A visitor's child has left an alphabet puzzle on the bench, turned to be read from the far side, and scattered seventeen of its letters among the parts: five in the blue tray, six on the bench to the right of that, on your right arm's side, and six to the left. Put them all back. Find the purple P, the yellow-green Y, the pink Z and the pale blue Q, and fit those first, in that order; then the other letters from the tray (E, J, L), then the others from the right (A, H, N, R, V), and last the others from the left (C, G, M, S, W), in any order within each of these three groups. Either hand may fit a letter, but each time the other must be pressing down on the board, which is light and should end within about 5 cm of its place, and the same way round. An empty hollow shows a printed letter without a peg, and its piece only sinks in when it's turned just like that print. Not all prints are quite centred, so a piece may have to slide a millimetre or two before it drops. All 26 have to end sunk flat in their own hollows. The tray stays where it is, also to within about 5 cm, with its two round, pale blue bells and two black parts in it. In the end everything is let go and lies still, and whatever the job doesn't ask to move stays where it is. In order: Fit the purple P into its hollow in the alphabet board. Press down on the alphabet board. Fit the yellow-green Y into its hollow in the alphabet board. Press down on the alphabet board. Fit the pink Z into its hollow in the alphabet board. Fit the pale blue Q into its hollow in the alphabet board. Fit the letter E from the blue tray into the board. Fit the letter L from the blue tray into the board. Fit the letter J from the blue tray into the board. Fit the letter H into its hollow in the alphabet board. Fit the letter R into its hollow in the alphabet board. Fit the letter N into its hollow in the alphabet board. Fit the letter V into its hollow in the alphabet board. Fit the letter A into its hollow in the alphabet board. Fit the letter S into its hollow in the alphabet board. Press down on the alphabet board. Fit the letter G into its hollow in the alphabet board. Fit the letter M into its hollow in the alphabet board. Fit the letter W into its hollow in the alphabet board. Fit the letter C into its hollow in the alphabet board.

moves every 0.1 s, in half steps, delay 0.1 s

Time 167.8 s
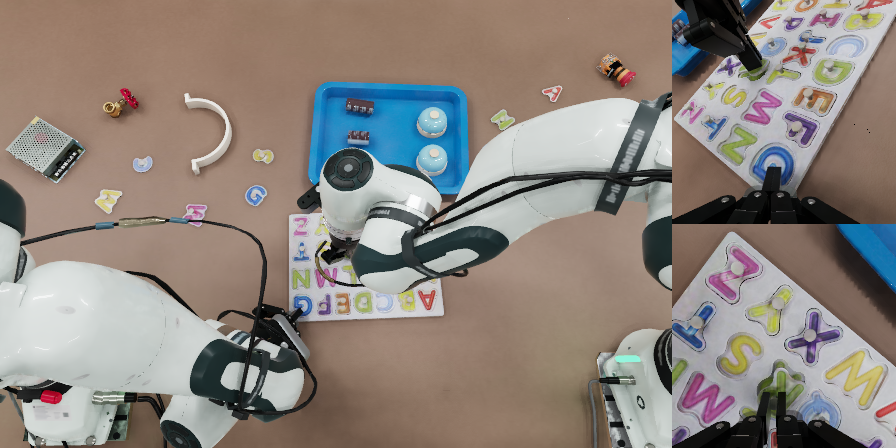C569 R500755336500600500574500568009e585612306 L475755306537569562556536425000e418598277

R502496500 L488528496
R504498500 L488528496
R504498500 L488528496
R502498500 L488528496
R502498500 L488528496
R502498500 L488528496
R502500500 L488528496
R500502502 L488528496
L488528496
R500504502 L488528496
R498508502 L488528496
R498510502 L488528496
R496512502 L488528496
R494514502 L488528496
R494516502 L488528496
R492518504 L488528496
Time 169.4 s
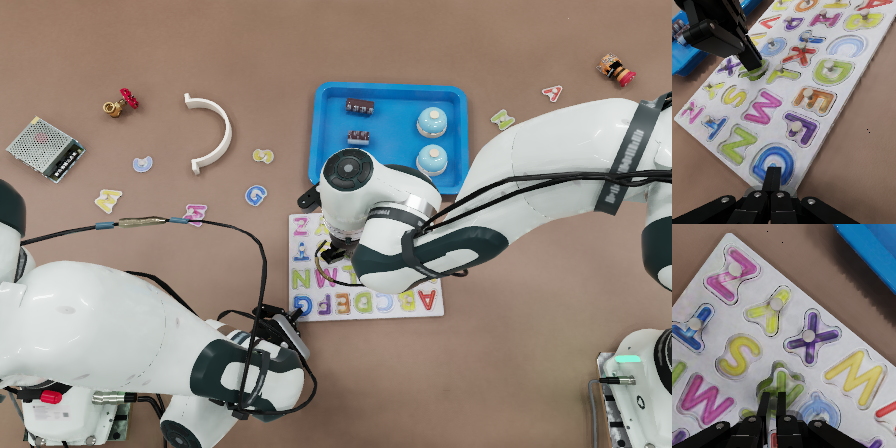C569 R500755337500600501574500567009e585612306 L475755306537569562556536425000e418598277

R492518504 L488528496
R490516504 L488528496
R488514504 L488528496
R488512504 L488528496
R488514504 L488528496
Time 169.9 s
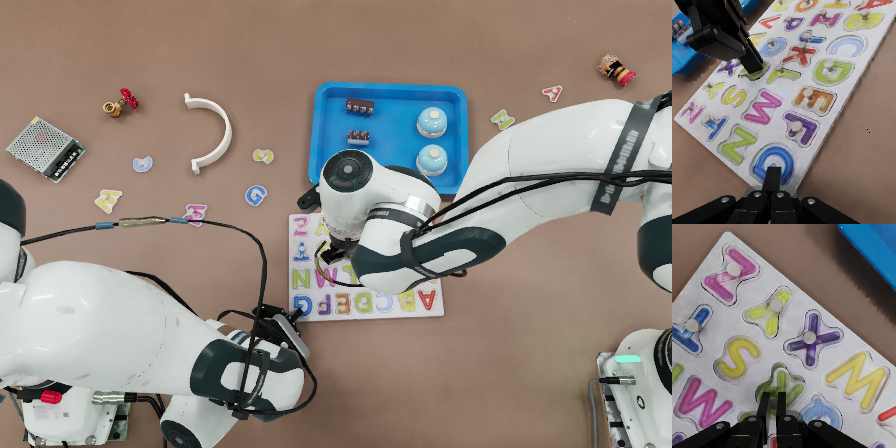C569 R500756337500600501574500567009e584613306 L475755306537569562556536425000e418598277

R490514504 L488528496
R490514502 L488528496
R492514502 L488528496
R492514502 L488528496
R494514502 L488528496
R494514502 L488528496
R494514502 L488528496
R494510502 L488528496
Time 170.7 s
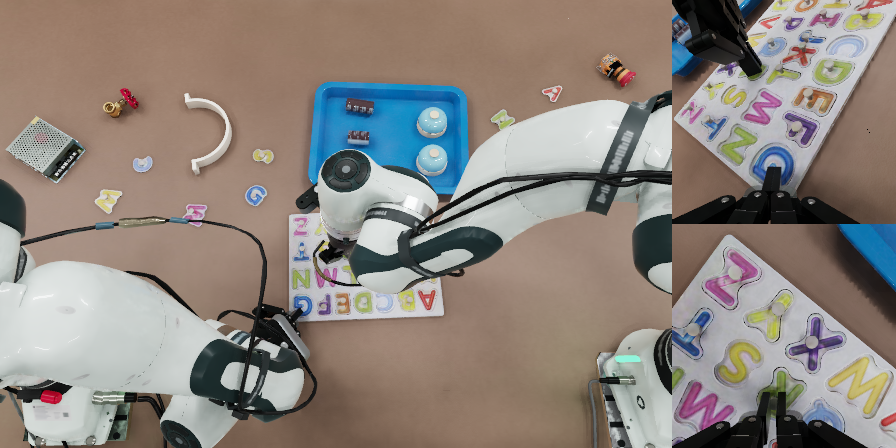C569 R499757337500600501574500567009e584613306 L475755306537569562556536425000e418598277

R496508500 L488528496
R496508500 L488528496
R496508500 L488528496
R496508500 L488528496
R496508500 L488528496
R496506500 L488528496
R496506500 L488528496
R496506500 L488528496
R496506500 L488528496
R496506500 L488528496
R498502500 L488528496
R500496500 L488528496
R500494500498500498528 L488528496
R500492500498500498528 L488528496
R500480500498500498528 L488528496
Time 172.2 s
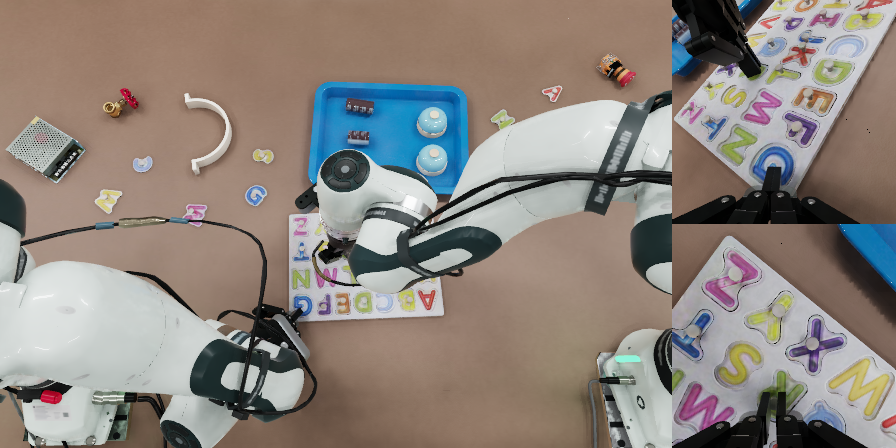C569 R499757338499600501574500567026e584614306 L475755306537569562556537425000e418598277

R502470498498500498516 L488528496
R506450498 L488528496
R510432496 L488528496
R518414500498494498500 L488528496
R528402502498488498500 L488528496
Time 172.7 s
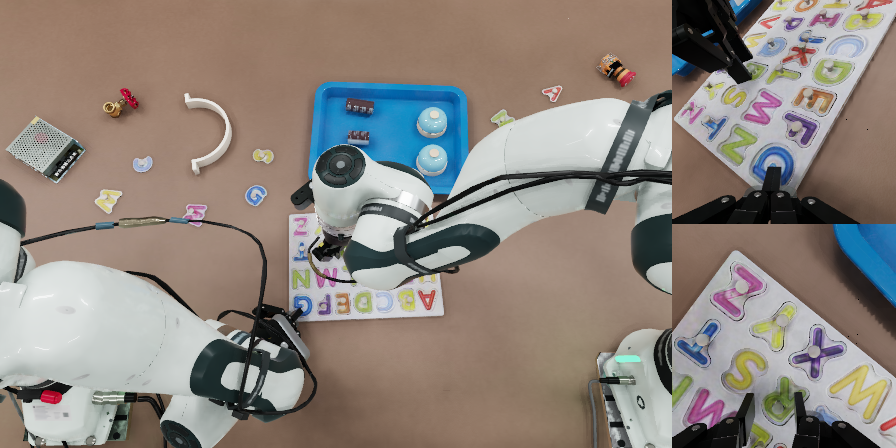C569 R497752339499600501574500567037e586612306 L475755306537569562556536425000e418598277

R550410517498478498500 L488528496
R573422531496466498500 L488528496
R593442542496460498500 L488528496
R603456548496458496500 L488528496
R605466544496458498500 L488528496
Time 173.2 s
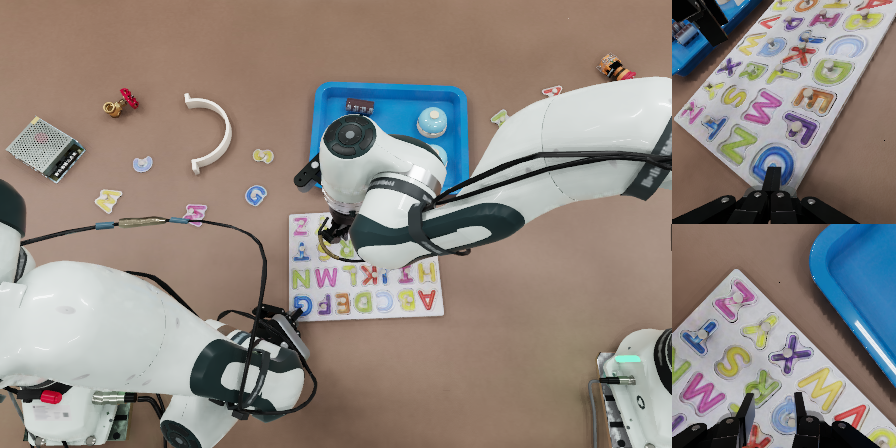C569 R504743347499600502562499578037e591607306 L475755306537569562556536425000e418598277

R603470540496456498500 L488528496
R599472538496456498500 L488528496
R597474538496456500500 L488528496
R595474540496456500500 L488528496
R593476540498456502500 L488528496
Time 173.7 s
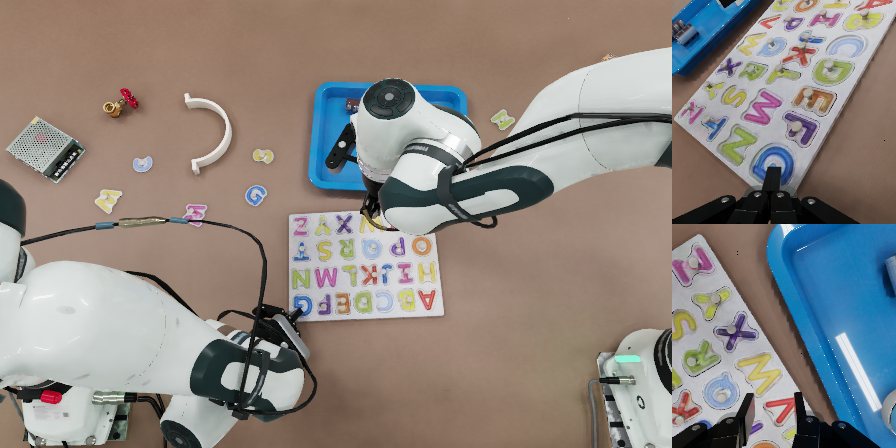C569 R519742359501600501542499591037e598604310 L475755306537569562556536425000e418598277

R591476540498456502500 L488528496
R591476540498456502500 L488528496
R589478541498456502500 L488528496
R589478541498456502500 L488528496
R587478543500456504500 L488528496
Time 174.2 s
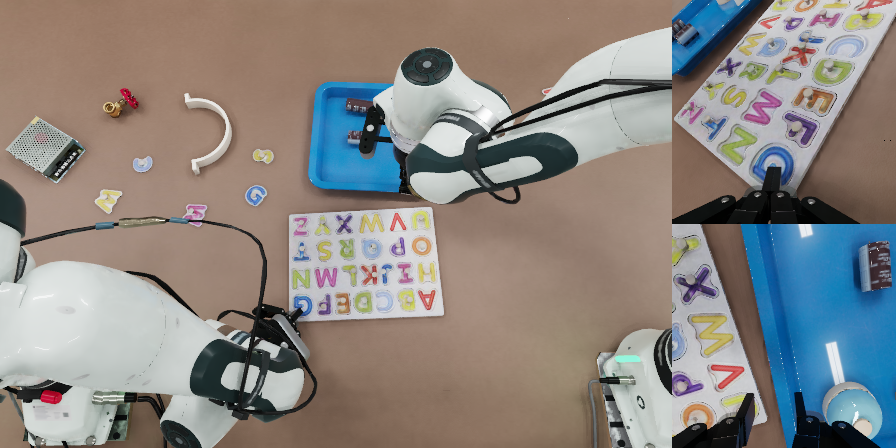C569 R533742371502600500518500598037e604602313 L475755306537569562556536425000e418598277

R587478543500456504500 L488528496
R587478541500456504500 L488528496
R587478541500456502500 L488528496
R587478541500456502500 L488528496
R585478541500456502500 L488528496
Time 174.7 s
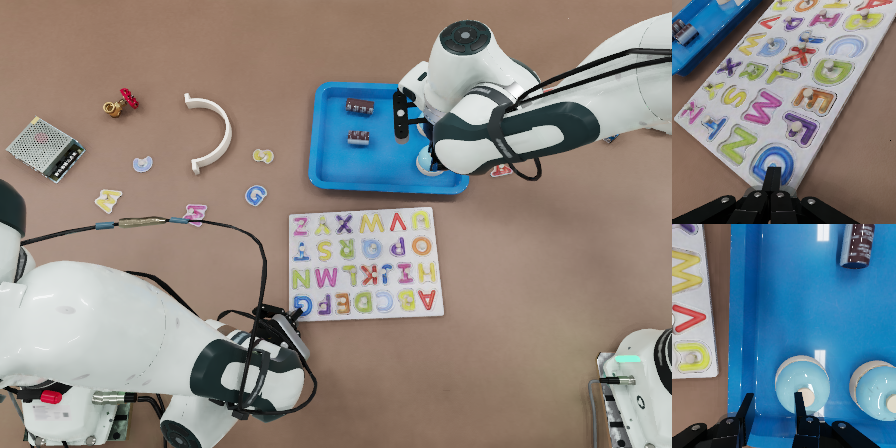C569 R546742383501600500493500600037e609601316 L475755306537569562556536425000e418598277

R585480541500456502500 L488528496
R585480543500456502500 L488528496
R585480543500456502500 L488528496
R585480545500456502500 L488528496
R583480545500456502500 L488528496
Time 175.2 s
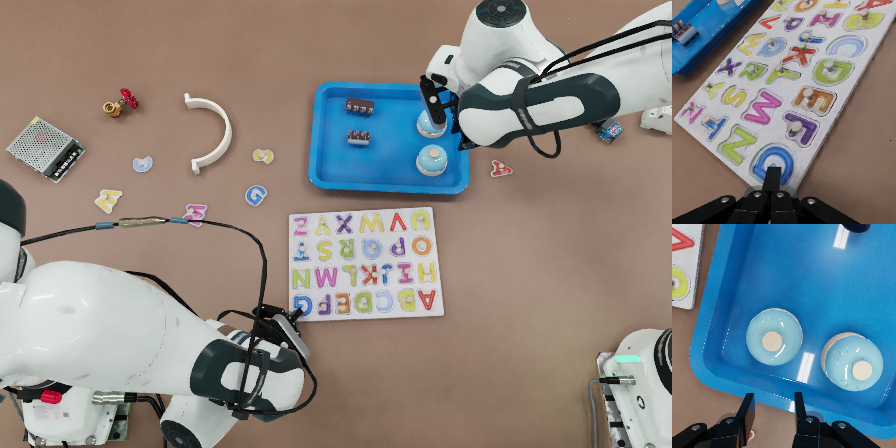C569 R560741394501600500469501595037e614601319 L475755306537569562556536425000e418598277

R581482547500456502500 L488528496
R579484551500456502500 L488528496
R577488553500456502500 L488528496
R575498553500456502500 L488528496
R571508553500456502500 L488528496
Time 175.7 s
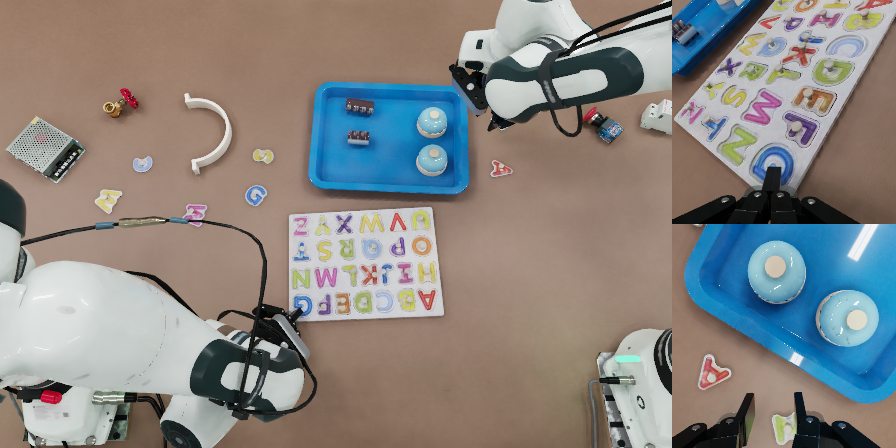C569 R575741404501600500447500585037e618602322 L475755306537569562556536425000e418598277

R549510537500466502500 L488528496
R539522533500472502500 L488528496
R530528527498476502500 L488528496
R528530526498478502500 L488528496
R522522520500482502500 L488528496
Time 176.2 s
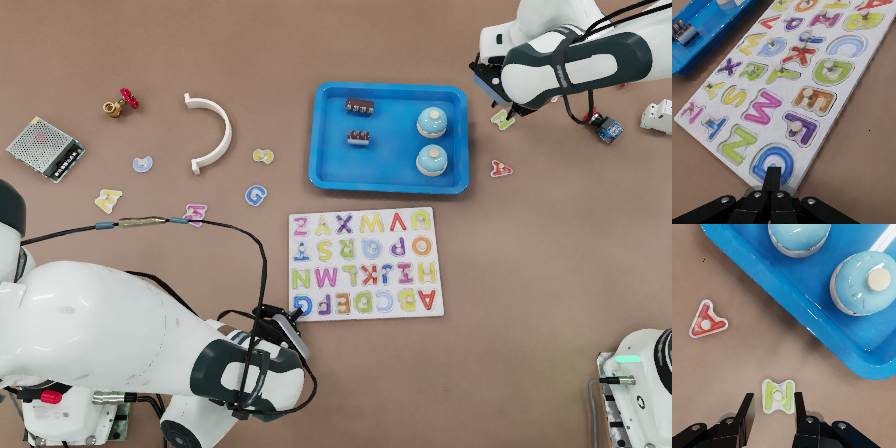C569 R583745411501600500434501575037e621604327 L475755306537569562556536425000e418598277

R516520514500484502500 L488528496
R510518508500486502500 L488528496
R508516504500488502500 L488528496
R508516504500488502500 L488528496
R510512504500490502500 L488528496
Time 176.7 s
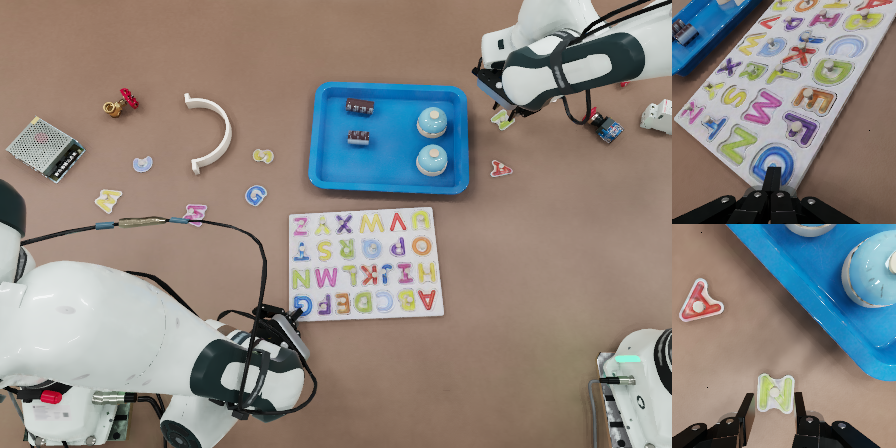C569 R585750412501600500430501572037e621607330 L475755306537569562556536425000e418598277

R510510504500490502500 L488528496
R508510504500492502500 L488528496
R508510502500494502500 L488528496
R506508502500494502500 L488528496
R506502502500494502500 L488528496
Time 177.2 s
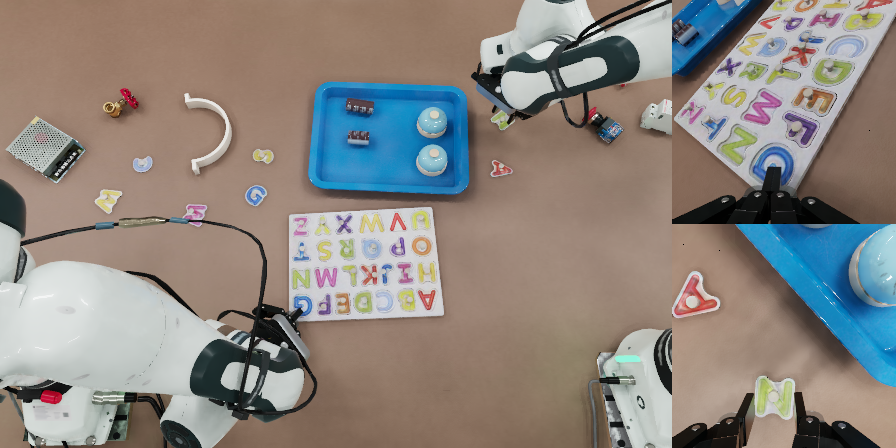C569 R585754413501600500430501571037e620609332 L475755306537569562556536425000e418598277

R506496502500494502500 L488528496
R506492500500494502500 L488528496
R506492500500494502500 L488528496
R506492500500494502500 L488528496
R506492498 L488528496
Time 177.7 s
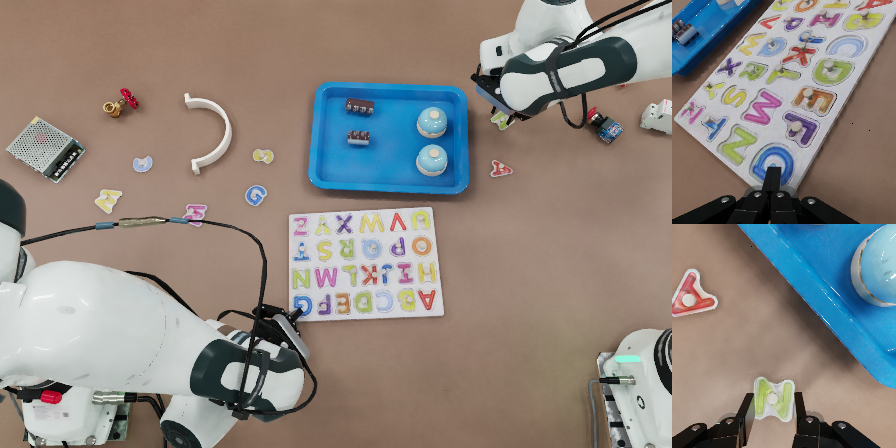C569 R585754413501600500429501570037e620609333 L475755306537569562556536425000e418598277

R504492498 L488528496
R500492496 L488528496
R498492494 L488528496
R496492492 L488528496
R498494494 L488528496
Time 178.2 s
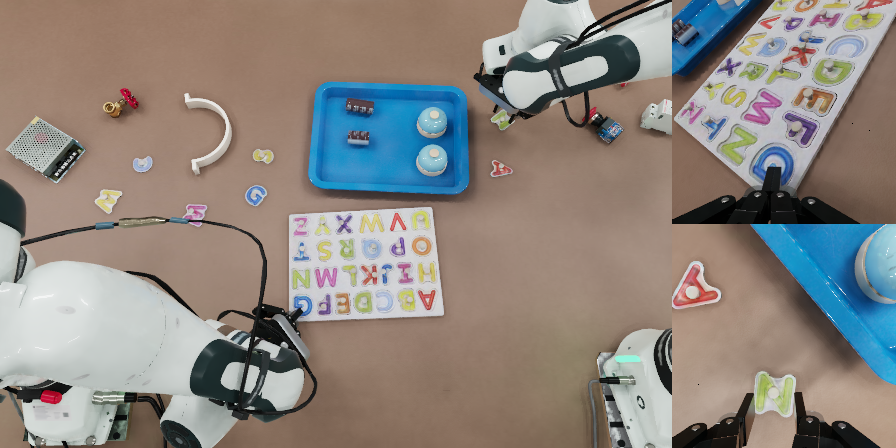C569 R586754414500600500427500569037e621609333 L475755306537569562556536425000e418598277

R500494494 L488528496
R502496492 L488528496
R504498492 L488528496
R502500492 L488528496
R502500494 L488528496
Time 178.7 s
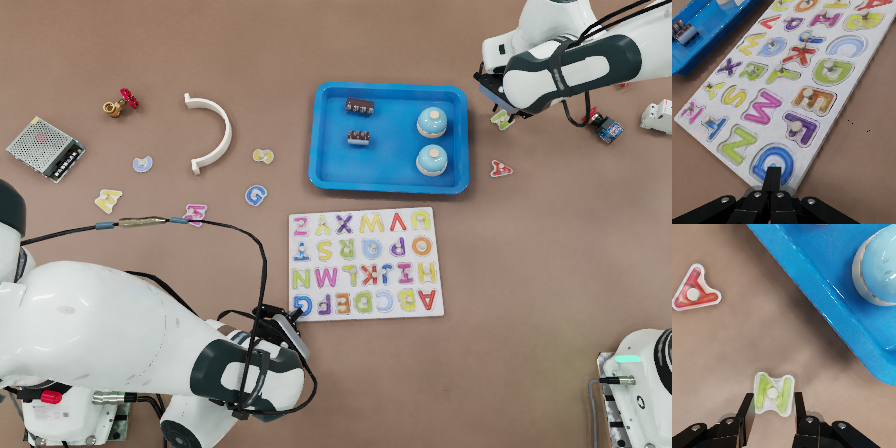C569 R586753413500600500427500569037e621609333 L475755306537569562556536425000e418598277

L488528496
L488528496
L488528496
L488528496
R498512500 L488528496
R500522500 L488528496
R500526500 L488528496
R498530502 L488528496
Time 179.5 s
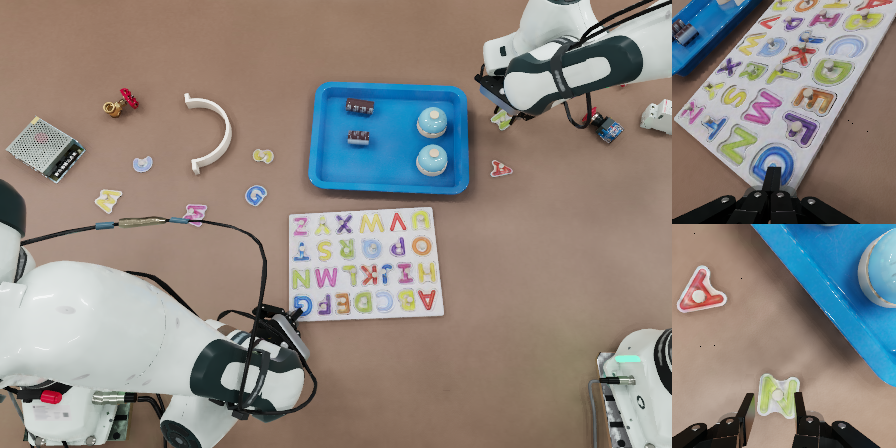C569 R587754412501600499427501569037e621608332 L475755306537569562556536425000e418598277

R496528506 L488528496
R496524508 L488528496
R496522510 L488528496
R496520512 L488528496
R496518512 L488528496
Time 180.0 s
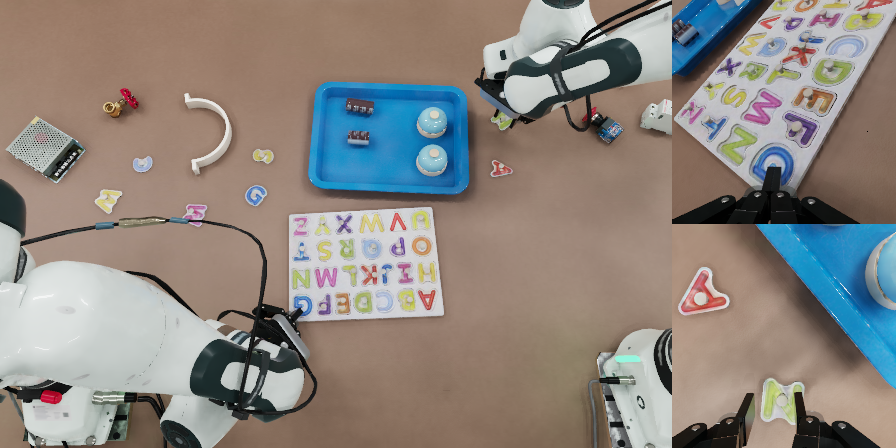C569 R587755411501600499427501569037e621609333 L475755306537569562556536425000e418598277

R496518512 L488528496
R496518510 L488528496
R496514510 L488528496
R498508510 L488528496
R498502510 L488528496
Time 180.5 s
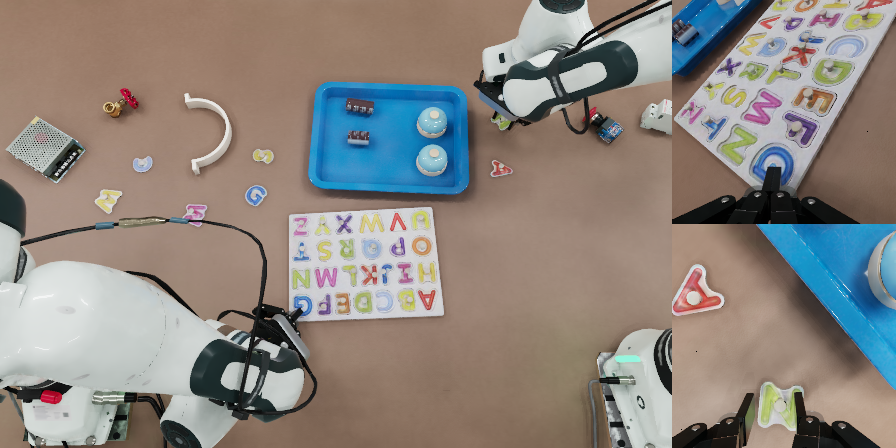C569 R586758412500600500427500569037e621610334 L475755306537569562556536425000e418598277

R498498506 L488528496
R498496502 L488528496
R500496498500500498464 L488528496
R500498496500500498464 L488528496
R500498496498500498464 L488528496
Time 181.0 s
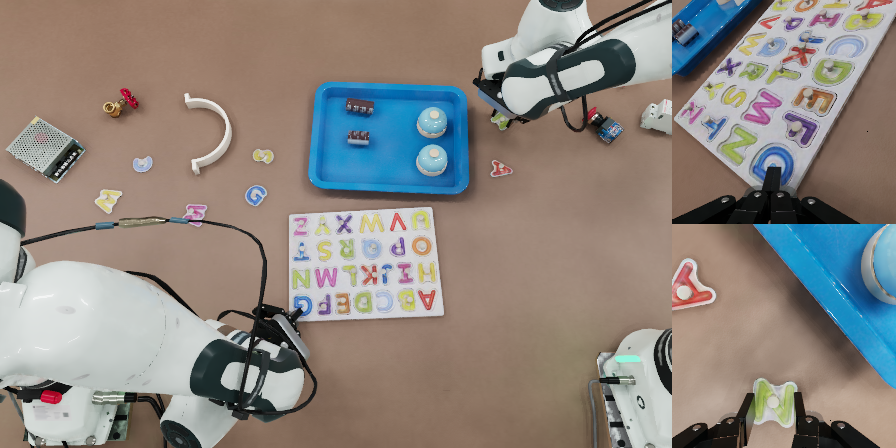C569 R586758413500600500428500569020e621611335 L475755306537569562556536425000e418598277

R500498496498500498480 L488528496
R498472494498516498492 L488528496
R498444492498532498492 L488528496
R478412476500544498492 L488528496
R459386459500548500492 L488528496
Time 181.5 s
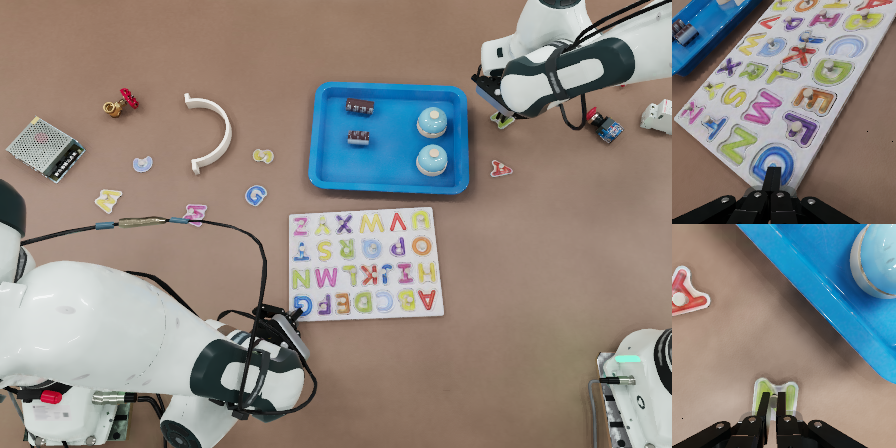C569 R584753413500600500438500579009e619608331 L475755306537569562556536425000e418598277

R441396439500546500492 L488528496
R435418423500542500492 L488528496
R441446419498538500492 L488528496
R445470417498538500492 L488528496
R447482421498538500492 L488528496
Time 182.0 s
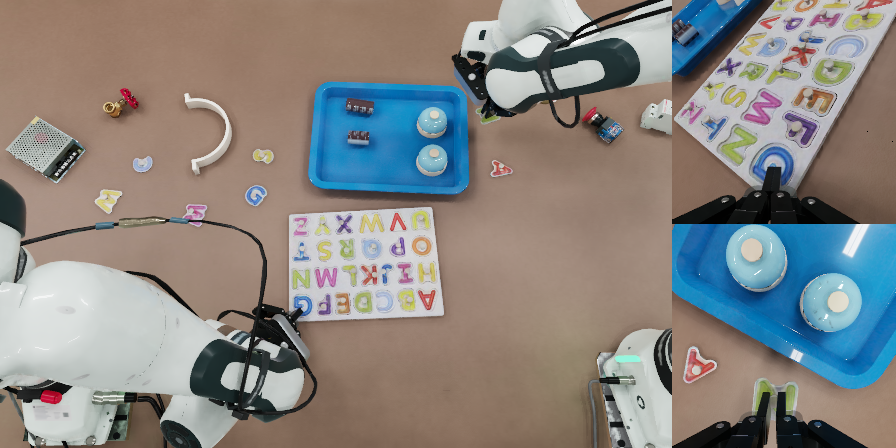C569 R571741404500600500458500591009e617603323 L475755306537569562556536425000e418598277

R449486425498536500492 L488528496
R445488425498536500492 L488528496
R443486425500536502492 L488528496
R443486427500536502492 L488528496
R441486427500536502492 L488528496
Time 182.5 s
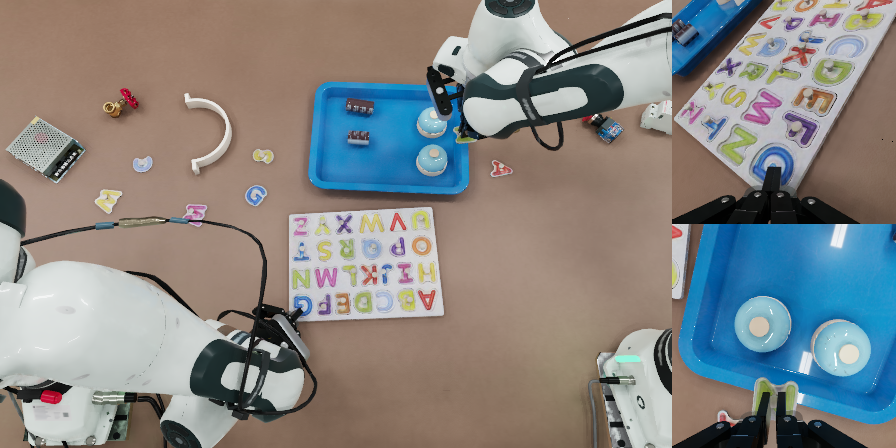C569 R556741391501600500482500598009e612601318 L475755306537569562556536425000e418598277

R441486427500536502492 L488528496
R441486429500536502492 L488528496
R441488429500536502492 L488528496
R439488429500536502492 L488528496
R441488431500536500492 L488528496
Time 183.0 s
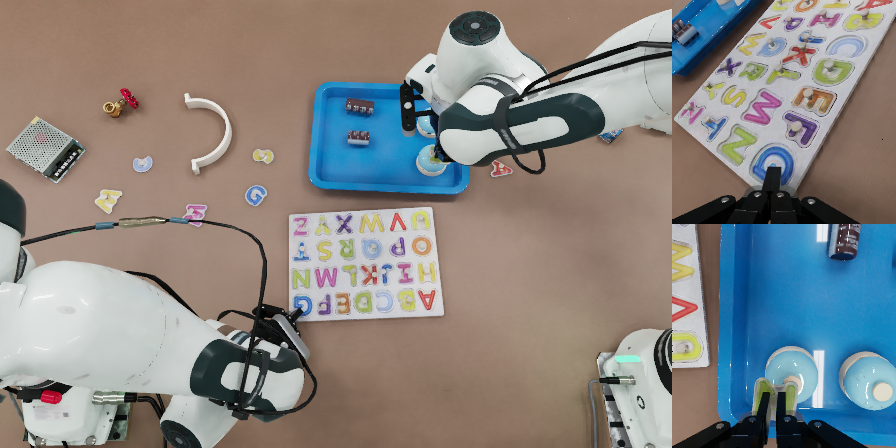C569 R544740381500600500502500600009e609601315 L475755306537569562556536425000e418598277

R439488431500536500492 L488528496
R437488431500536502492 L488528496
R437488435500536502492 L488528496
R435488437500536502492 L488528496
R431490439498536502492 L488528496
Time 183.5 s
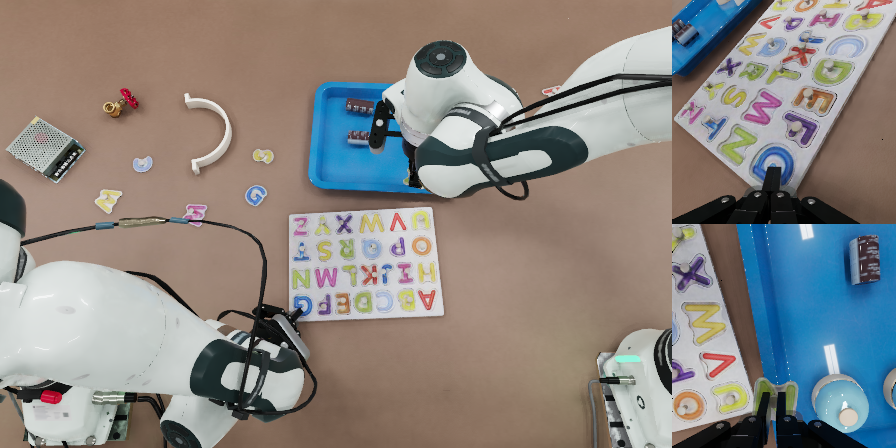C569 R531740368500600501524499597009e604601311 L475755306537569562556536425000e418598277

R431492441498536500492 L488528496
R429494441498536500492 L488528496
R427498441498536500492 L488528496498500506500
R427502443498534500492 L488528496
R425504443498536500492 L488528496
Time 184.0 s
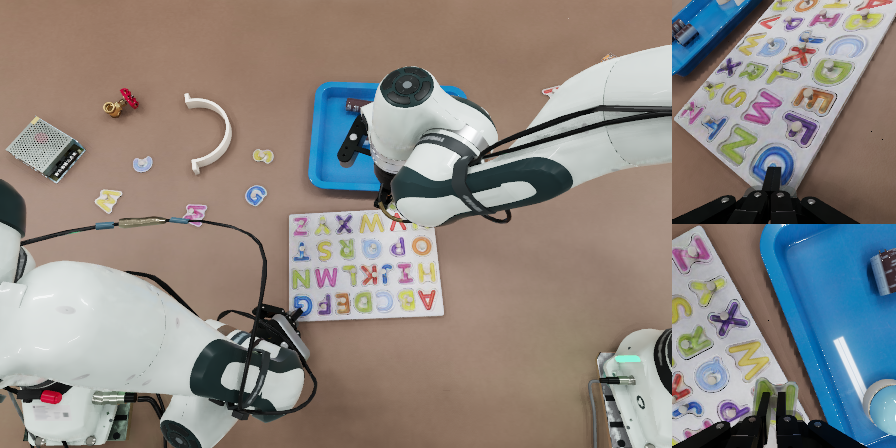C569 R518738356500600501545499589009e600602307 L475755306537569562556536425000e418598277

R425506443496536498492 L488528496
R425506445496536498492 L488528496
R425504447498536498492 L488528496
R423504447498536500492 L488528496
R425504449498536500492 L488528496
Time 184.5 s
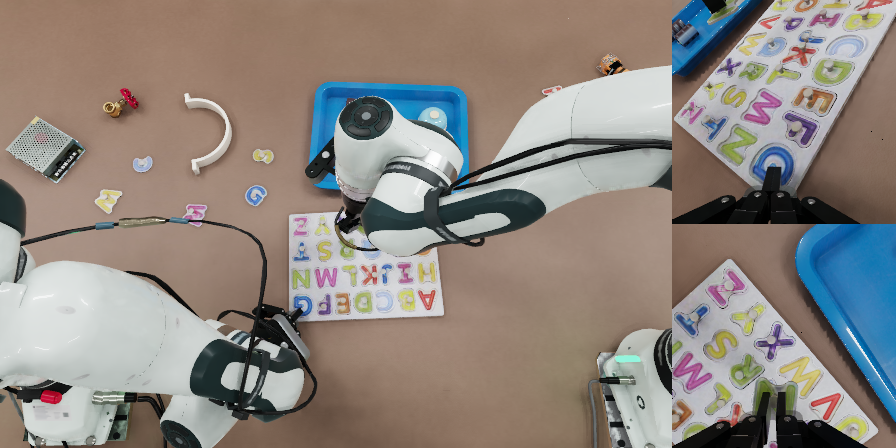C569 R504738345500600501564499577009e594605304 L475755306537569562556536425000e418598277

R425504447498536500492 L488528496498500506500
R425504447498536498492 L488528496
R425504449498536498492 L488528496
R423510447498536498492 L488528496498500506500
R421514447498538498492 L488528496498500506500
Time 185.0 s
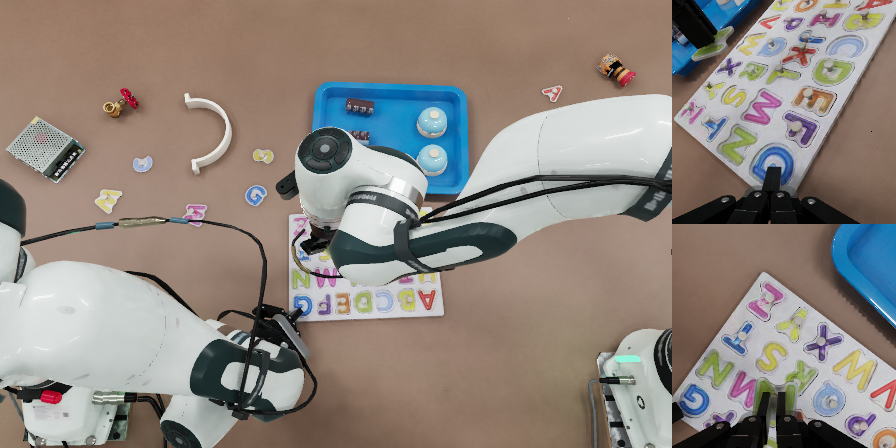C569 R490738333500600501579500561009e587609301 L475755306537569562556536425000e418598277

R423518449498536498492 L488528496
R435536461498538500492 L488528496498500506500
R450550473498536500492 L488528496498500506500
R464556485498532498492 L488528496
R474546496498526500492 L488528496
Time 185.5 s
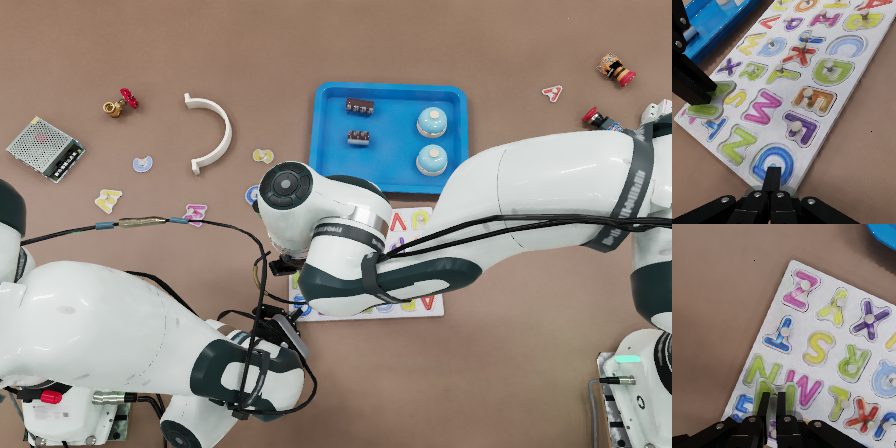C569 R480744324501600501591499542009e579615298 L475755306537569562556536425000e418598277

R478540502500526502492 L488528496
R484534506500526502492 L488528496498500506500
R486528506500526504492 L488528496498500506500
R488526504500524504492 L488528496498500506500
R488522504500520504492 L488528496
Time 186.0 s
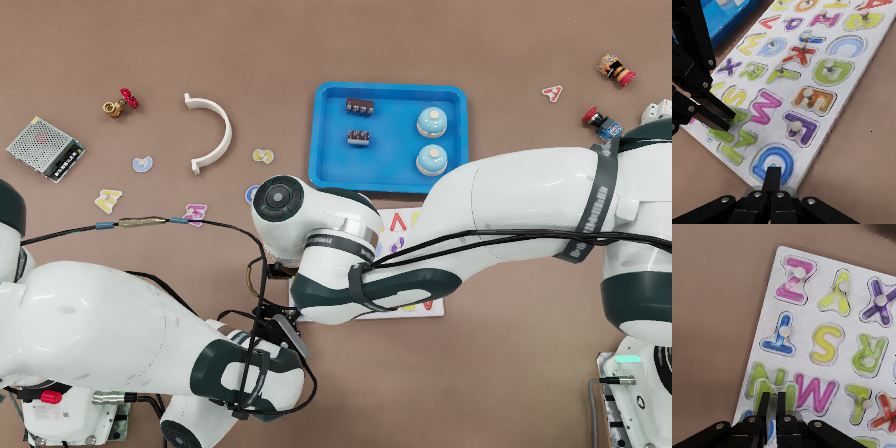C569 R478751324502600500596498528009e575619298 L475755306537569562556536425000e418598277

R490520504500518504492 L488528496498500506500
R490520504500518502492 L488528496498500506500
R490522506500518502492 L488528496
R490520506500516504492 L488528496498500506500
R488514506500510504492 L488528496
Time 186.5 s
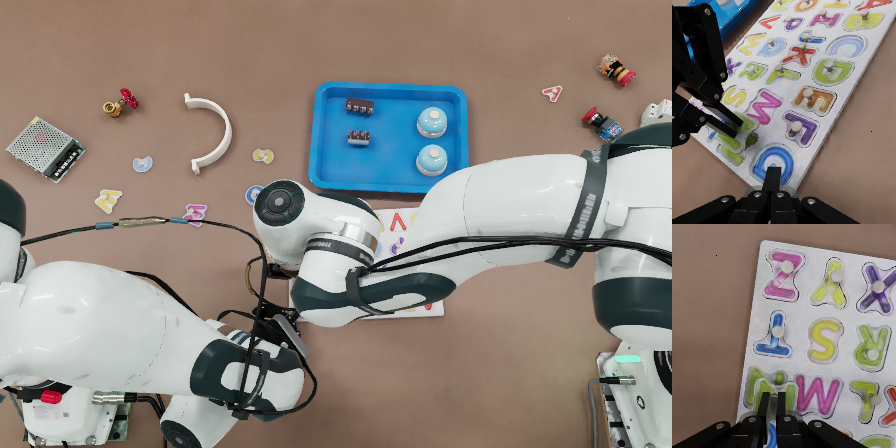C569 R478754324502600501598498519009e574621297 L475755306537569562556536425000e418598277

R490510506500506504492 L488528496498500506500
R490506504 L488528496498500506500
R490504504 L488528496498500506500
R490504504 L488528496498500506500
R492504504 L488528496498500506500
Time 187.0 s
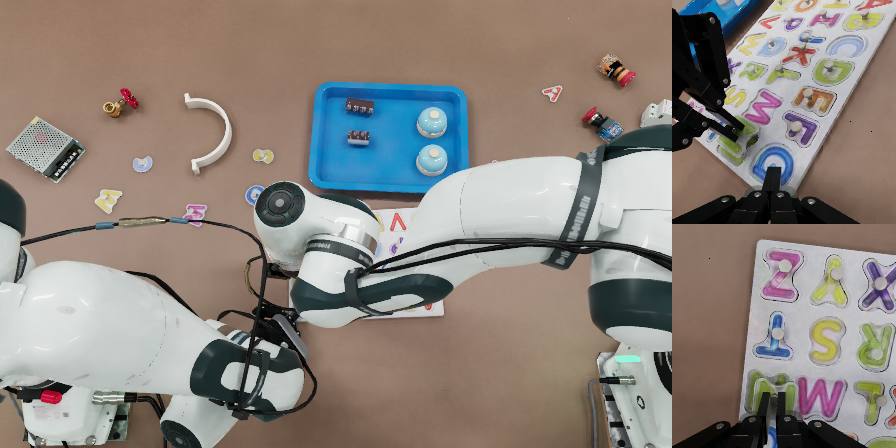C569 R478754324501600500599499517009e573622297 L475755306537569562556536425000e418598277

R496504502 L488528496
L488528496498500506500
L488528496498500506500
L488528496498500506500
L488528496498500506500
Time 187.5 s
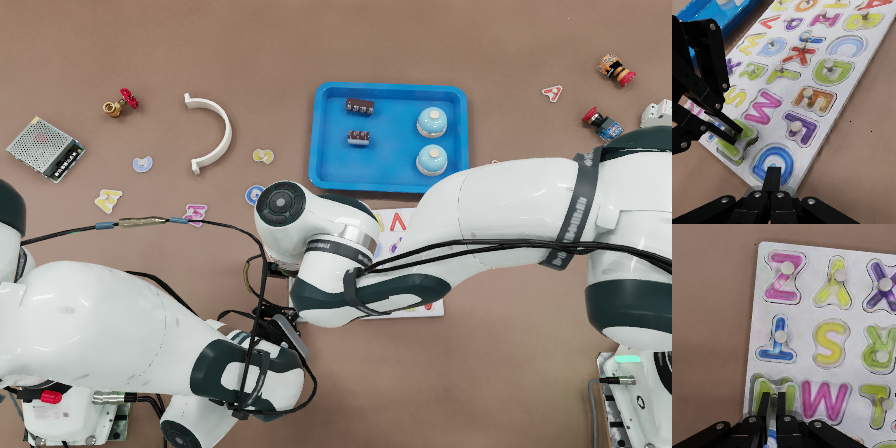C569 R477755324500600501599500517009e573622297 L475755306537569562556536425000e418598277

L488528496498500506500
L488528496498500506500
R500502500 L488528496498500506500
R498504500500498500492 L488528496498500506500
R498506500 L488528496498500506500
R496510500 L488528496498500506500
R496510500 L488528496498500506500
R494510502 L488528496498500506500
R494510502 L488528496498500506500
R494512502 L488528496498500506500
R494510502 L488528496498500506500
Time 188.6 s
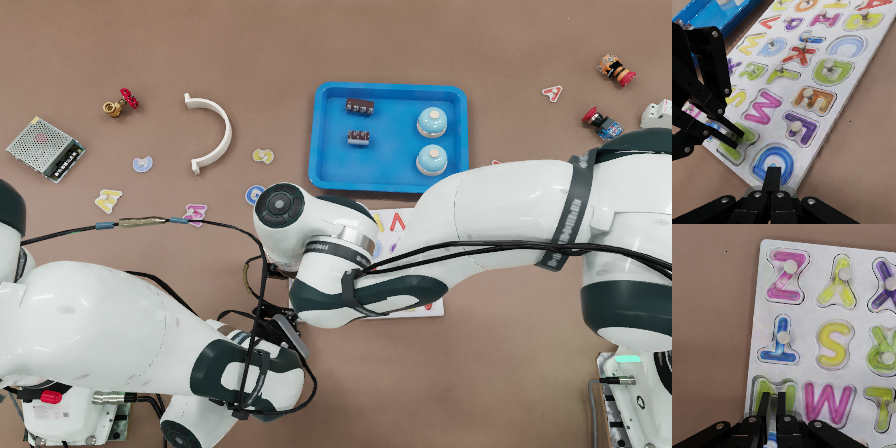C569 R476756324500600501599500517009e572623297 L475755306537569562556536425000e418598277

R496512502 L488528496498500506500
R496512502 L488528496498500506500
R496512502 L488528496498500506500
R494510502 L488528496498500506500
R494508502 L488528496498500506500
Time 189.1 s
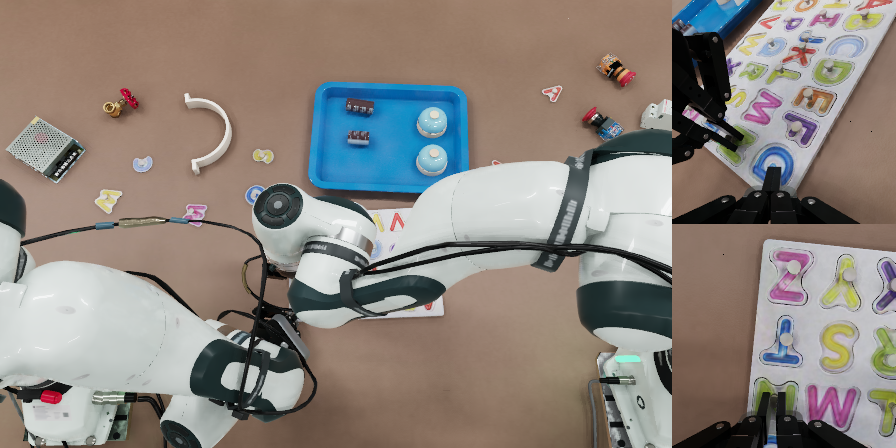C569 R476757324500600501599500517009e572624298 L475755306537569562556536425000e418598277

R496508502 L488528496498500506500
R496508502 L488528496498500506500
R496508502 L488528496498500506500
R496508502 L488528496498500506500
R496508502 L488528496498500506500
R496508502 L488528496498500506500
R496508502 L488528496498500506500
R496508502 L488528496498500506500
R496508502 L488528496498500506500
R496508502 L488528496498500506500
R496508502 L488528496498500506500
R496508502 L488528496498500506500
R496508502 L488528496498500506500
R498502500 L488528496
R500494500 L488528496498500506500
R500492500500498500528 L488528496498500506500
R500490500500498500528 L488528496498500506500
R500480500500498500528 L488528496498500506500
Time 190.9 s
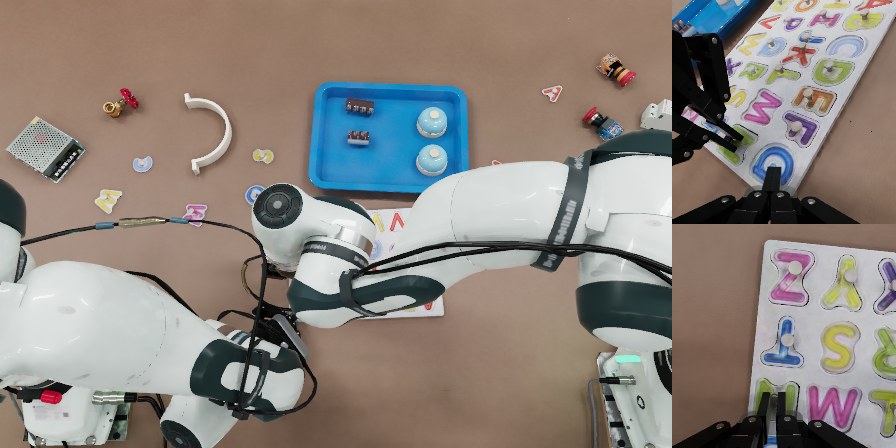C569 R475757325500600501599500517026e572624298 L475755306537569562556536425000e418598277

R502470498498498498516 L488528496498500506500
R504452498 L488528496498500506500
R510434496 L488528496498500506500
R524418504 L488528496498500506500
R538404509498500496500 L488528496498500506500
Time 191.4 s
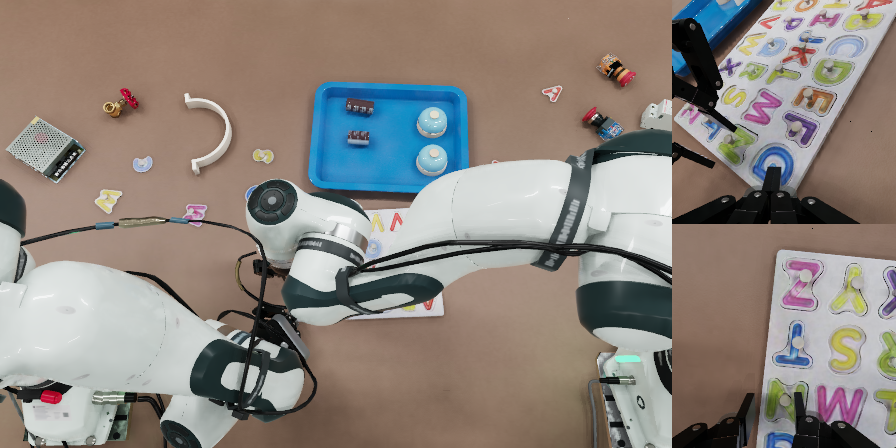C569 R473751326499600501599501517036e573622298 L475755306537569562556536425000e418598277

R566414525 L488528496498500506500
R589428537498502496500 L488528496498500506500
R609446544 L488528496498500506500
R619460546496500496500 L488528496498500506500
R621468546 L488528496498500506500
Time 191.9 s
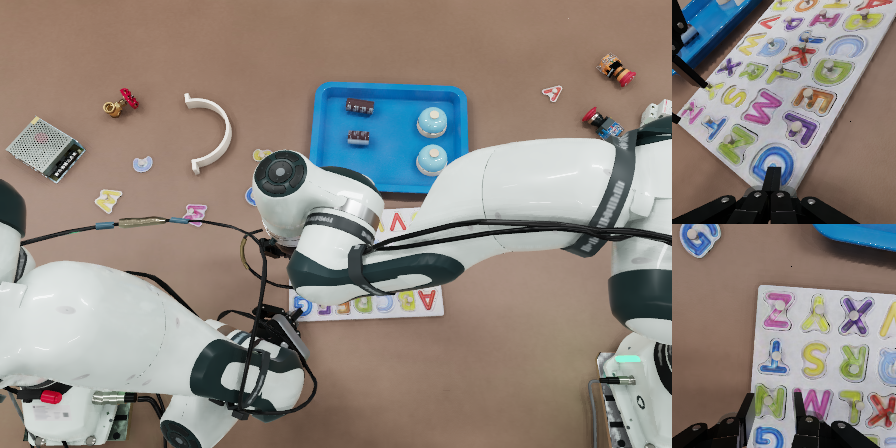C569 R481742334500600502599500513036e579616298 L475755306537569562556536425000e418598277

R615472544496500500500 L488528496498500506500
R613476544 L488528496498500506500
R611478542498500502500 L488528496498500506500
R611480540 L488528496498500506500
R609480540498500502500 L488528496498500506500
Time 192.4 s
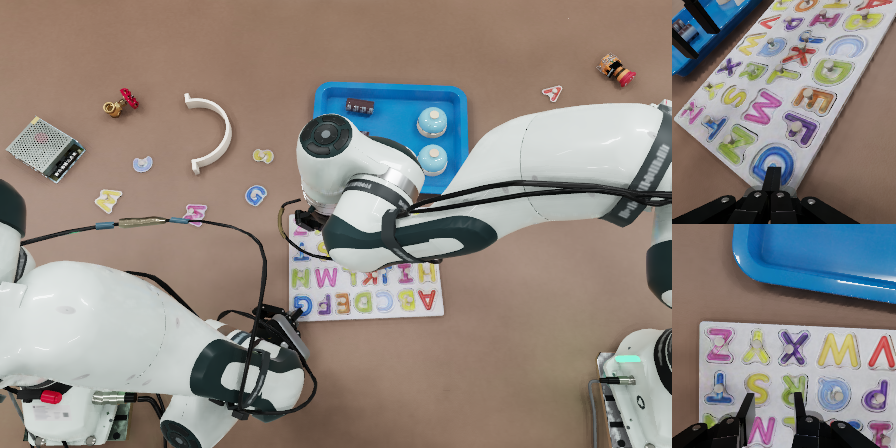C569 R496741345501600502599499511036e586609301 L475755306537569562556536425000e418598277

R609480538 L488528496498500506500
R607480538496500502500 L488528496498500506500
R607480538 L488528496498500506500
R607480538 L488528496498500506500
R605480536498498502500 L488528496498500506500
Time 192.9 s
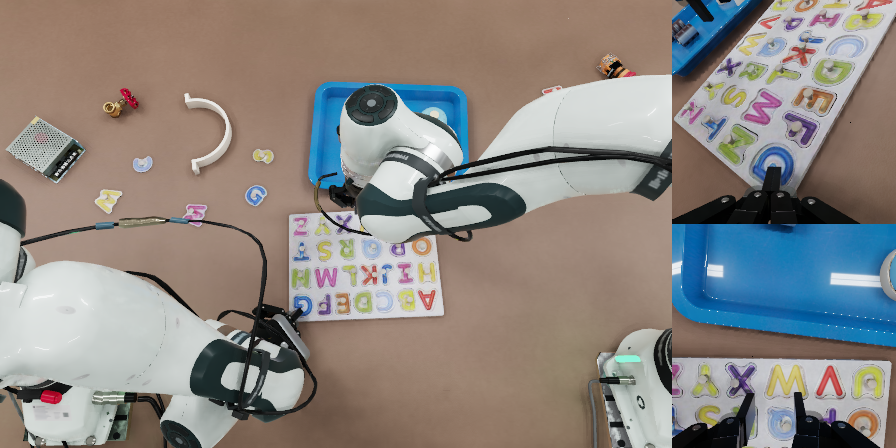C569 R513741358501600501600499508036e593605304 L475755306537569562556536425000e418598277

R605480536 L488528496498500506500
R603480534498500502500 L488528496498500506500
R601480532 L488528496498500506500
R601480532498500504500 L488528496498500506500
R601480532 L488528496498500506500
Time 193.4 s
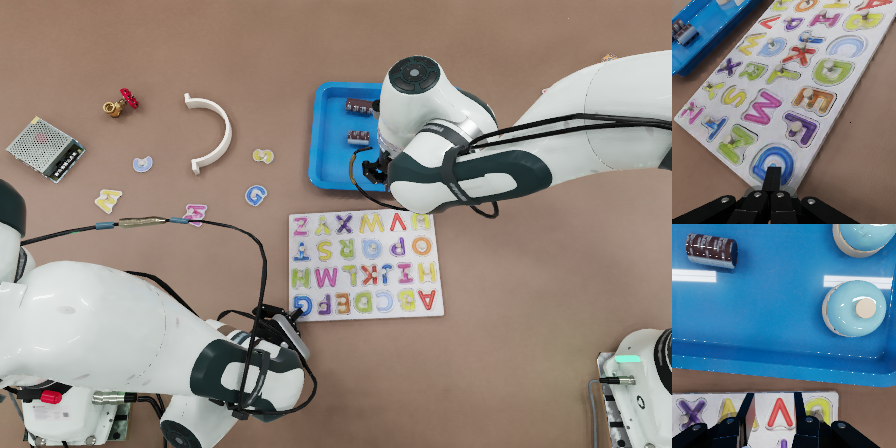C569 R527741368502600501600498505036e598603307 L475755306537569562556536425000e418598277

R601482532498498504500 L488528496498500506500
R601482532496498502500 L488528496498500506500
R599482532496500502500 L488528496498500506500
R597482530 L488528496498500506500
R594482528 L488528496498500506500
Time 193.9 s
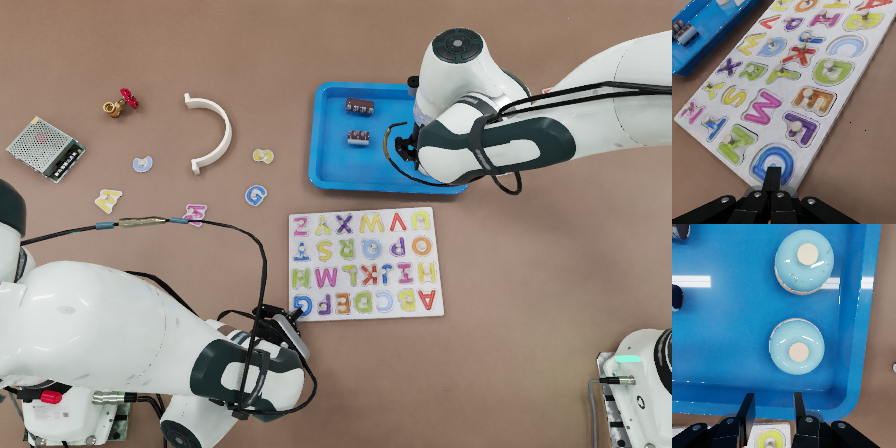C569 R542741380502600501600498502036e603601309 L475755306537569562556536425000e418598277

R594482528498498504500 L488528496498500506500
R594482526 L488528496498500506500
R594482528498500504500 L488528496498500506500
R592482528 L488528496498500506500
R590484528 L488528496498500506500
